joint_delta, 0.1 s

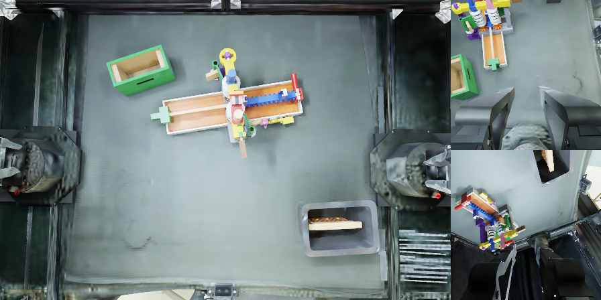R joints 0 -63 32 1 77 22, -7 -302 328, -2 68 -74, -93 26 26, 23. L joints -1 -63 32 1 77 -1, 8 309 319, 0 -69 -73, -100 0 0, 26. Camera -5 -7 717, 7 1 -100, 1 -100 0

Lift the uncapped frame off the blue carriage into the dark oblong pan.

R510500498488497513501 L500500500500500500499
